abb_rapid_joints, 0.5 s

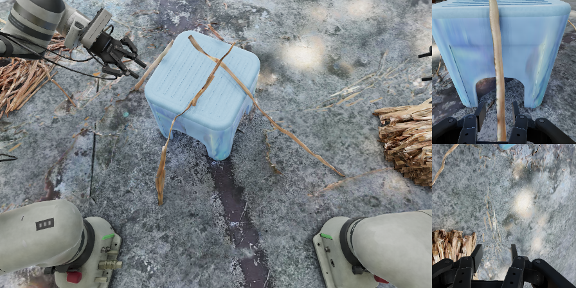R joints 5 -66 -15 -160 -13 123 -107, 345 -445 405, 49 3 -87, 83 27 48, 45. L joints 18 30 -13 -108 -43 99 141, 515 250 156, -36 -78 -52, -91 42 -1, 42. Camera 3 0 877, 34 0 -94, 0 -100 0
T_ROB_R: MoveAbsJ [5.5,-66.3,-14.8,-160.0,-12.6,123.2,-107.1], vmax, fine, tool0;
T_ROB_R: g_MoveTo 45.3;
T_ROB_L: MoveAbsJ [18.0,30.3,-12.7,-107.6,-42.6,98.6,141.2], vmax, fine, tool0;
T_ROB_L: g_MoveTo 41.9;

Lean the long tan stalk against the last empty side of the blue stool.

T_ROB_R: g_MoveTo 44.9;
T_ROB_L: MoveAbsJ [22.4,31.1,-10.9,-95.3,-38.9,85.8,137.2], vmax, fine, tool0;
T_ROB_L: g_MoveTo 56.4;
